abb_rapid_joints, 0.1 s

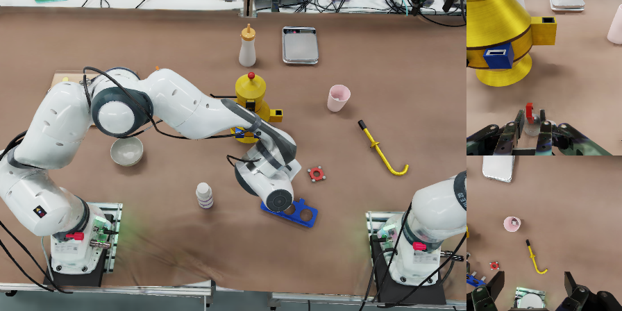R joints 12 -4 -8 -96 -1 86 -7, 506 -494 455, -10 -1 -100, 19 -98 -1, 84. L joints -42 51 -44 -103 90 109 -136, 252 -90 30, 70 0 -72, 0 -100 -1, 23. Camera -285 17 1158, 44 2 -90, 3 -100 -1
T_ROB_R: MoveAbsJ [11.8,-4.4,-7.9,-95.6,-1.2,86.2,-6.6], vmax, fine, tool0;
T_ROB_R: g_MoveTo 84.3;
T_ROB_L: MoveAbsJ [-42.0,51.3,-43.9,-103.2,89.7,109.1,-135.8], vmax, fine, tool0;
T_ROB_L: g_MoveTo 23.1;

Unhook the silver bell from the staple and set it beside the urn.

T_ROB_L: MoveAbsJ [-42.4,51.9,-43.7,-102.7,90.0,108.9,-136.2], vmax, fine, tool0;
T_ROB_L: g_MoveTo 0.0;
